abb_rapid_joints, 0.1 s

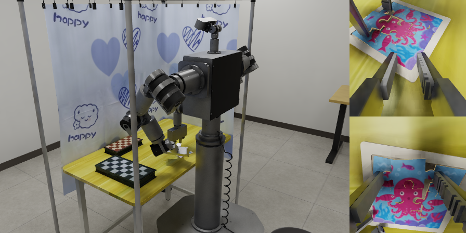R joints 142 -105 -13 59 58 -70 -92, 288 -87 18, 0 1 -100, -8 -100 -1, 49. L joints -130 -102 -108 -54 52 41 -146, 226 -34 18, 26 -75 -61, -94 -33 0, 20. Camera -761 1381 901, 55 -76 -34, -81 -59 0
T_ROB_R: MoveAbsJ [142.2,-104.9,-13.3,58.9,58.5,-70.1,-92.1], vmax, fine, tool0;
T_ROB_R: g_MoveTo 49.2;
T_ROB_L: MoveAbsJ [-129.6,-101.6,-108.5,-54.2,51.7,41.4,-146.3], vmax, fine, tool0;
T_ROB_L: g_MoveTo 20.0;

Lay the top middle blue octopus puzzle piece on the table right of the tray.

T_ROB_R: MoveAbsJ [143.0,-104.5,-12.4,61.2,58.3,-71.8,-90.7], vmax, fine, tool0;
T_ROB_R: g_MoveTo 46.3;
T_ROB_L: MoveAbsJ [-129.6,-101.6,-108.4,-54.4,50.5,41.2,-145.6], vmax, fine, tool0;
